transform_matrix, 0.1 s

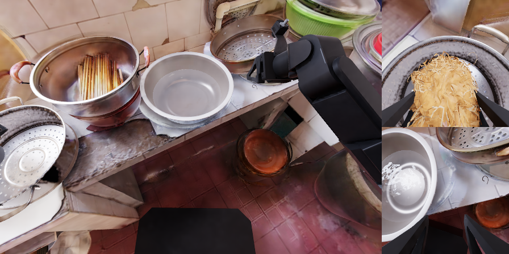R 597 -165 167, 48 30 -82, 23 -95 -21, 49. L 393 551 139, 30 60 -74, 89 -45 0, 66. Base. Camera 217 26 520, 50 0 -86, 1 -100 0
right matrix: 0.845 0.231 0.482 0.597 0.088 -0.949 0.302 -0.165 0.527 -0.212 -0.823 0.167; gripper: 0.049
left matrix: 0.334 0.892 0.305 0.393 0.662 -0.452 0.598 0.551 0.671 0.002 -0.741 0.139; gripper: 0.066
base: 0.000 0.000 0.000

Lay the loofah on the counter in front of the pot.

right matrix: 0.845 0.232 0.482 0.597 0.088 -0.949 0.302 -0.165 0.527 -0.213 -0.823 0.167; gripper: 0.050
left matrix: 0.351 0.881 0.317 0.393 0.654 -0.473 0.590 0.547 0.670 0.000 -0.743 0.139; gripper: 0.061
